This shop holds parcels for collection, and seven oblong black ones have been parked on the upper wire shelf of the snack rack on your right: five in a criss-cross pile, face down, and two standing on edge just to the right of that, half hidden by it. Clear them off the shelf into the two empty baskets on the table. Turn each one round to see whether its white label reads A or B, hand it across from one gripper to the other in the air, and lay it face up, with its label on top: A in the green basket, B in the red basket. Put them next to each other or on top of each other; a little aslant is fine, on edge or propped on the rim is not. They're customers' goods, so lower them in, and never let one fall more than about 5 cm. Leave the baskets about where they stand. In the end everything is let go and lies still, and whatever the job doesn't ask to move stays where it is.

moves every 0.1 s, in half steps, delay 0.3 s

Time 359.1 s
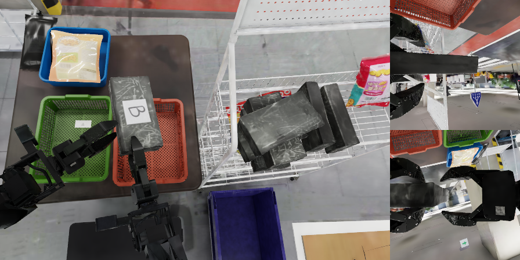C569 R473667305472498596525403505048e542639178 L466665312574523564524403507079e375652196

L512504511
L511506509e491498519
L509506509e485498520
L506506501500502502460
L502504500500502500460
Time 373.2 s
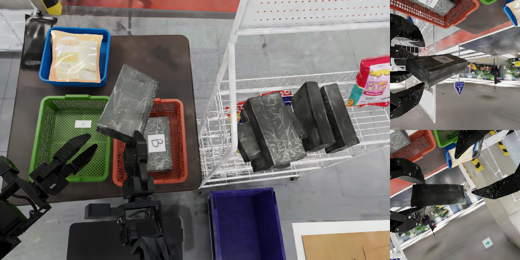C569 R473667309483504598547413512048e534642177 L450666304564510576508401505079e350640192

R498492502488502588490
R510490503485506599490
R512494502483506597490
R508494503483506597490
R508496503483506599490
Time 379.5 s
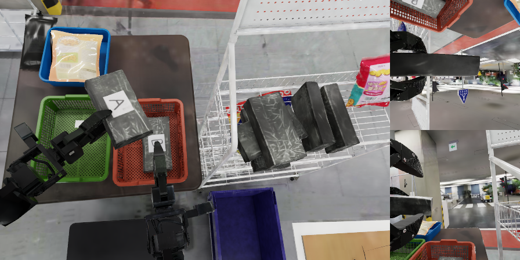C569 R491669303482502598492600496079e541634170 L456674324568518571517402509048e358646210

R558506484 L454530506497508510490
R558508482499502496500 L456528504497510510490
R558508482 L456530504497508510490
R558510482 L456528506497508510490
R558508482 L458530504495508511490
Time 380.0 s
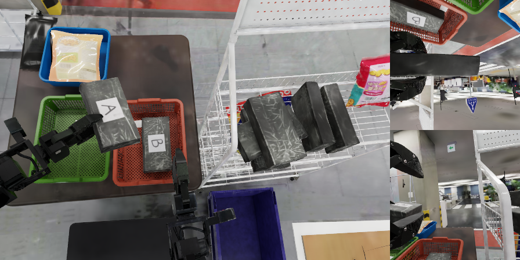C569 R505670299483502599493600497077e548626167 L448682323572527564527404511048e351641213

R558510482501502496500 L458530504497508510490
R558510482 L460530502497510510490
R558510482 L460532502497510510490
R560508482 L458532506497508510490e496492513
R560508484 L460532503497508510490e498494512
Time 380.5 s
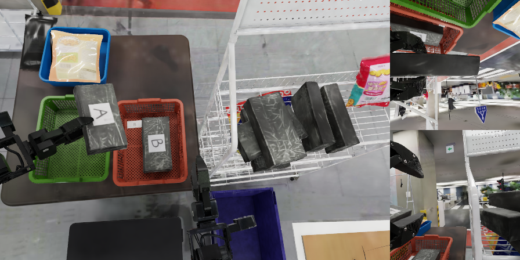C569 R519671295484501599495600498077e555619166 L439690322575535556536407510048e346636217

R560508484 L460530505499506508490
R558508484499502496500e507480493 L461528507499506508490
R558510482e505484493 L462534503497508510490
R562508481 L462534503497508508490
R562508483499500496500 L462534503497508508490
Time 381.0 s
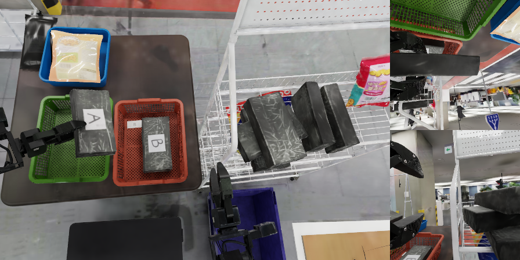C569 R533672291484501599495600498077e560612166 L430698322576543549544411508048e344634221

R560508484 L464536503497506508490
R560508484499502496500 L468534502499506508490
R560508484 L470534502499508508490
R560508484 L470536502497508506490
R560508484500502498500 L473536506497506506490
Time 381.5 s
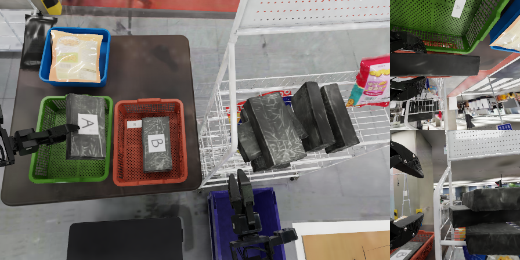C569 R547674287484501599497600499077e563607167 L422707321576550542552415506048e344632227

R560508484e505498503 L474538504499504506490
R558508484499502496500e503500504 L480540503499504506490
R563506485 L482544500497506506490
R561506486 L488542502497506506490
R561506486501500496500 L490542503497504506490
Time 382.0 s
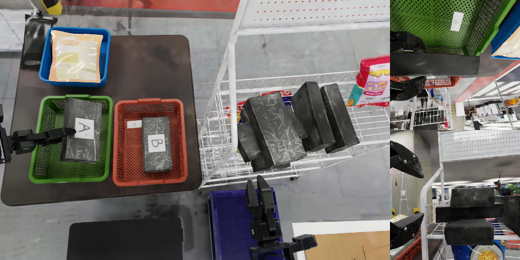C569 R561675283485501599498600499077e565605169 L416716321575555536558418504048e347631233

R537504491 L494524503
R533504493 L498522502498500502490
R535502493 L500526502500500502490
R539504493 L502530500499502504490
R524502497 L500516500
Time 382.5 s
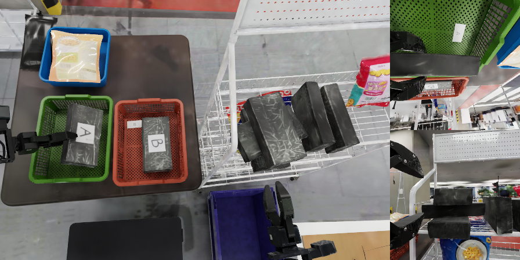C569 R573676280486501599500600499077e567604171 L413726321574559532562421503048e353632239

R518502498 L501510504
R520500497 L502512502
R520502497 L502514500
R518502498e496508499 L502512502
R516502496e496508499 L500512502498500502490
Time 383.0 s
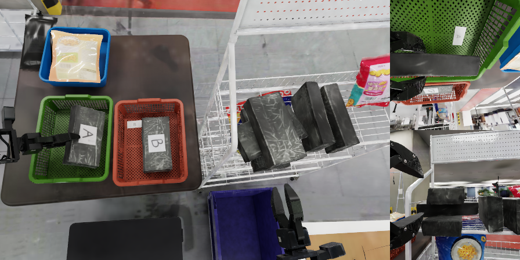C569 R580677278485500599500600500077e569604174 L414731321573561530563423502048e357633242

R518500496502504498500 L500510502
R516500498 L500508502
R512500498 L500508500
R506500499 L498504500
hold
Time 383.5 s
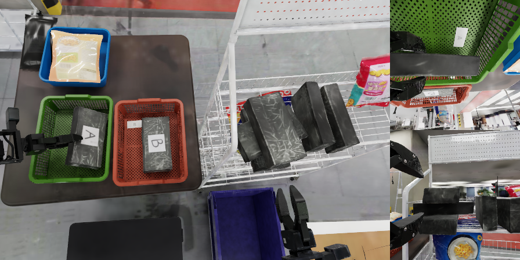C569 R583677277486500599500600500077e569605174 L415734321573562530564423503048e359633244

hold
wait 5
R500500518500502500500 L498500500500500500526
R499500536500506500500 L498500500500500500526
R494498547500508502500 L492504499500500500524
R494498545500508502500 L485508496500500502511
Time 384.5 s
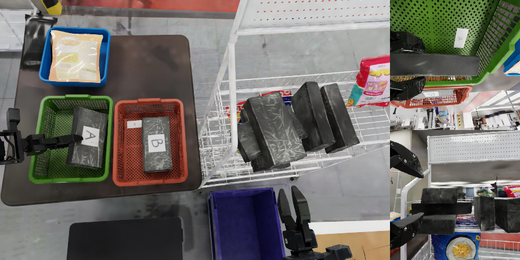C569 R584677277487500599501600500077e569605174 L415734321573562530564423503048e360634244

R494498545 L477508493
R494498547 L472506490
R494498547 L466496487
R496500547502502500500e496524515 L464484485
R498502543e494524513 L472474486
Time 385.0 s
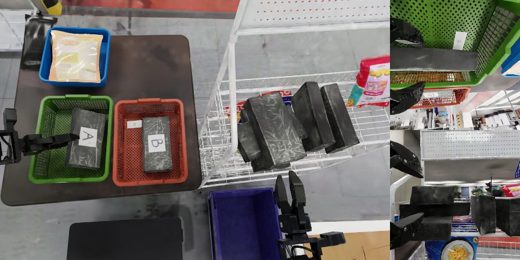C569 R584677289492501600500600499077e568609176 L412735321573562530564423503073e359633244

R499500535 L480472489
R500500526 L486476490
R500502514 L491488493
R501502506500500500460 L495492493
R502502500498500500460 L497488492
